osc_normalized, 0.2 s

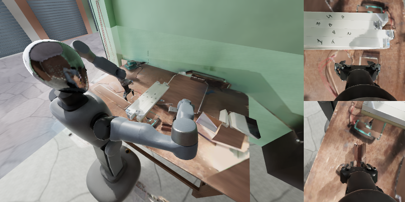R 378 -424 53, -5 13 -99, 94 35 0, 31. L 471 119 47, 0 -21 -98, -100 1 -1, 103. Camera -119 -527 874, 59 37 -72, 53 -85 0

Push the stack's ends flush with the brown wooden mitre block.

[-0.004, -0.002, -0.005, 0.002, 0.009, -0.002, 1.00, 0.000, 0.000, 0.000, 0.000, 0.000, 0.000, -1.00]
